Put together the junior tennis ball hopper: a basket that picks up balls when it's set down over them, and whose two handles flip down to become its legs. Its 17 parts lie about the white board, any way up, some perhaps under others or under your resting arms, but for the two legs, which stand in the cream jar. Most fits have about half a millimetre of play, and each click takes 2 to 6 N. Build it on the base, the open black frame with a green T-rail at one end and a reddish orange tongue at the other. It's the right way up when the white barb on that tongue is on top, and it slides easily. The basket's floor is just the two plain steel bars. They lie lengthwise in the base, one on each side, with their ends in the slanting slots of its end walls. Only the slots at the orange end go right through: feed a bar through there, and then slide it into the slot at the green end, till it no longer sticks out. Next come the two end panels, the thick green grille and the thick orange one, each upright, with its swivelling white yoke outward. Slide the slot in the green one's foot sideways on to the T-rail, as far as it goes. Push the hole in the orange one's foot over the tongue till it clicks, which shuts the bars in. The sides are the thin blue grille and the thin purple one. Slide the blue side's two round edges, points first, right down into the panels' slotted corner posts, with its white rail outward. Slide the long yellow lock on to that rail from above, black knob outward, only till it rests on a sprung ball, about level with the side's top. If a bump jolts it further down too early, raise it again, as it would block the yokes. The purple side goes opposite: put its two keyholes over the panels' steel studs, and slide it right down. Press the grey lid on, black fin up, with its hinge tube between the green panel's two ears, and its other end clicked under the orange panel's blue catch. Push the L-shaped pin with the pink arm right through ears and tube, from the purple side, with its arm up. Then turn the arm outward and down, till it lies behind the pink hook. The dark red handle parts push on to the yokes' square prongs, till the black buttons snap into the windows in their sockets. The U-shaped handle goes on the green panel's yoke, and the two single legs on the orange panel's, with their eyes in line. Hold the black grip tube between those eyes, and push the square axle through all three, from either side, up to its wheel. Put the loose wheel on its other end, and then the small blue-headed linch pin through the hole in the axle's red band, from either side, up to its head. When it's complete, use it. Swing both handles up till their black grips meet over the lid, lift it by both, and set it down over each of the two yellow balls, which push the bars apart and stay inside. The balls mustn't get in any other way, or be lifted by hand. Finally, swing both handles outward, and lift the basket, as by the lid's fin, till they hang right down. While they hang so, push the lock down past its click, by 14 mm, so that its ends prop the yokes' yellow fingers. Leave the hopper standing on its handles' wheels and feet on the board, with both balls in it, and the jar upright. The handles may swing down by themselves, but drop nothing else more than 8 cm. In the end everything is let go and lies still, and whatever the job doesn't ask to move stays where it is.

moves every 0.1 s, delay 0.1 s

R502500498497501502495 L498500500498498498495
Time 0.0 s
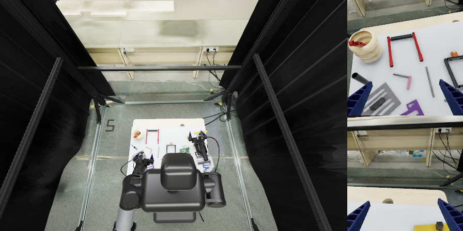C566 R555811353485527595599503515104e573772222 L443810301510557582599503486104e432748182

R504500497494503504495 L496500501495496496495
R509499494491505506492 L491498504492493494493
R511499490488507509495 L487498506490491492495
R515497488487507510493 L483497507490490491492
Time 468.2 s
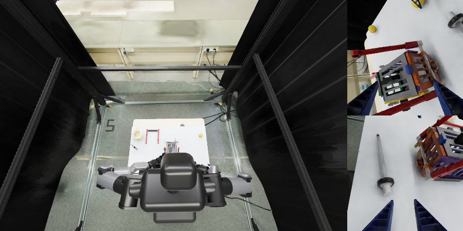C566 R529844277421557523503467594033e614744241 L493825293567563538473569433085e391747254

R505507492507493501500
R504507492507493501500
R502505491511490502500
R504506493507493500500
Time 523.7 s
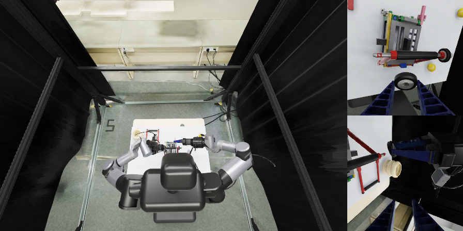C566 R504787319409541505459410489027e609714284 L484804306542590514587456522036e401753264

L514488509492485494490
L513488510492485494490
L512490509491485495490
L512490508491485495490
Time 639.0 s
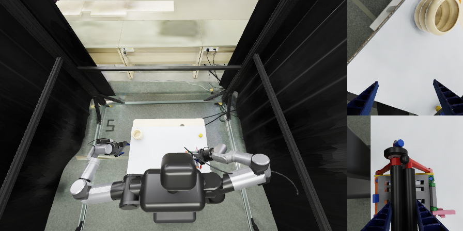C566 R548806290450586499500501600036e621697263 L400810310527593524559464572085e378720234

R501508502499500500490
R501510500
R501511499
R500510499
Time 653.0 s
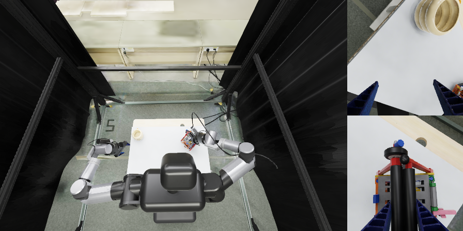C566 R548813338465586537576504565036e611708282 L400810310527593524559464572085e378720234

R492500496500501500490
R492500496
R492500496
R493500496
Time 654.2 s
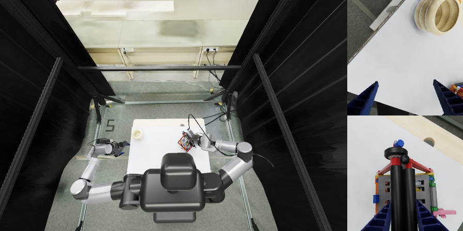C566 R540813333465586537578504563036e610712283 L400810310527593524559464572085e378720234

R493500496e501512497
R492500495
R492499496
R493499497
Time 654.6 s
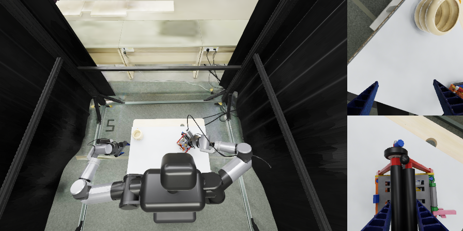C566 R537813332466586538579504562036e610715283 L400810310527593524559464572085e378720234

R492500496
R493500496500501500490e500513497
R493500496e500514496
R493499497
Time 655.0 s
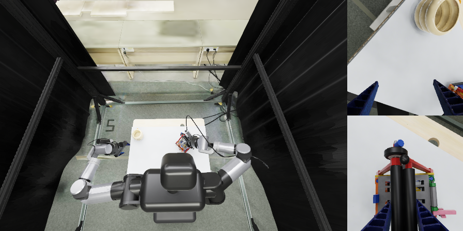C566 R535813330466586538579504561036e609718283 L400810310527593524559464572085e378720234

R492499497
R493499497
R493500496e499513497
R493499497501501500490e499515496
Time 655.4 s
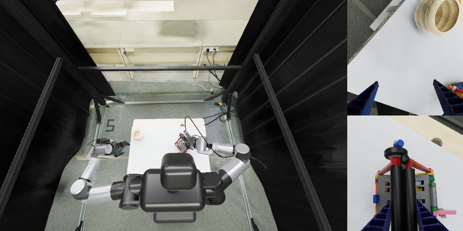C566 R532813329466586538579504561036e609721283 L400810310527593524559464572085e378720234

R492499496
R491499496
R492500496
R493499497e498515496
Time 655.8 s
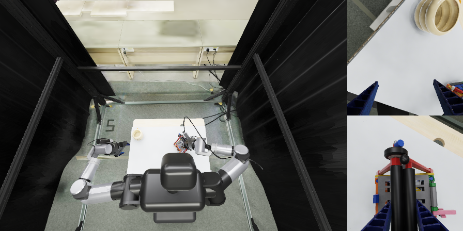C566 R529813328467586539580504560036e608725282 L400810310527593524559464572085e378720234

R493499497500501500490e498517495
R492499496
R492499496
R493499497
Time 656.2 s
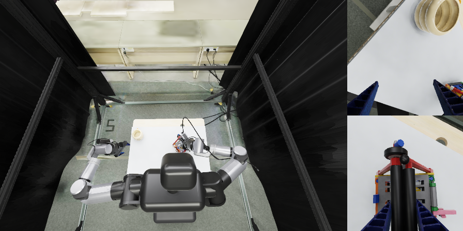C566 R527813326467586539581504559036e607730281 L400810310527593524559464572085e378720234

R493499497e496516495
R492499496e496519493
R492499496500501500490
R493499497
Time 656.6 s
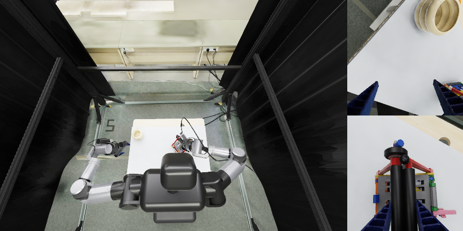C566 R524813324468586539581504559036e605735280 L400810310527593524559464572085e378720234

R493499498
R492499497501501501490e495515494
R492499496e495517493
R492499496
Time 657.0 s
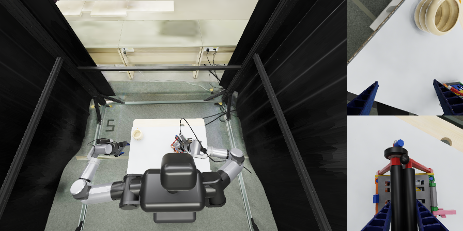C566 R522813323468586540582504558036e604738279 L400810310527593524559464572085e378720234

R493499498
R493499497
R492499496501501500490e493514496
R492499495e492516495
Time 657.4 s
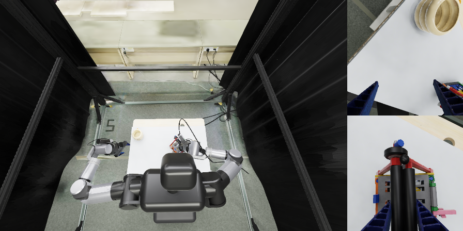C566 R520813322468586540582504557036e602742278 L400810310527593524559464572085e378720234

R492499496
R493498497
R492498497
R492499496500500500490
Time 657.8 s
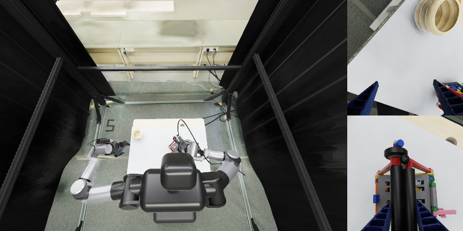C566 R517813320469586540583504556036e599746277 L400810310527593524559464572085e378720234

R492499497e491512497
R493499497e492512496
R492499497500501500490
R493498497
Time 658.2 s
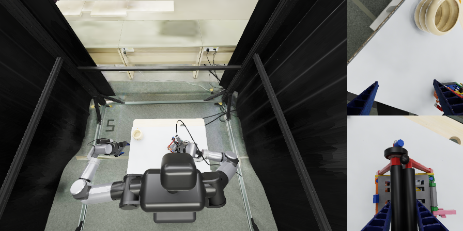C566 R514813319469586540583504556036e597749277 L400810310527593524559464572085e378720234

R492498497
R493499497501501500490
R492499497
R492499496
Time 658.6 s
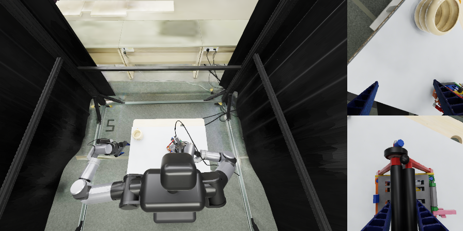C566 R512813318470586540584504555036e594751277 L400810310527593524559464572085e378720234

R492498496e492510496
R491498497e491511495
R492499496
R493499497501501500490
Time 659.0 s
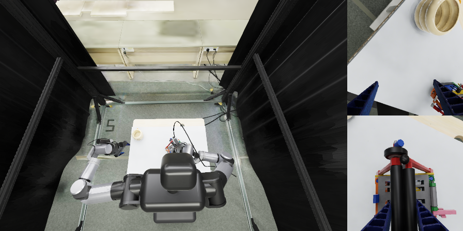C566 R509813316470586541584504555036e591755276 L400810310527593524559464572085e378720234

R493499496
R492499495
R492499496
R492498497501501501490
